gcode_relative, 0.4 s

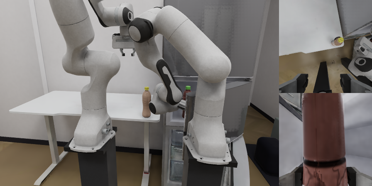R 395 -218 562, 64 -76 -4, 76 64 0, 62. L 374 167 863, 1 -2 -100, -19 -98 2, 50. Camera -703 -60 937, 95 14 -28, 14 -99 0

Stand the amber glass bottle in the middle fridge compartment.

T1 G91 G1 X21.3 Y-37.0 Z-15.6 A0.3 B-0.2 C-0.6 S20.5
T2 G91 G1 X4.2 Y44.7 Z9.6 A0.0 B0.2 C0.3 S50.0
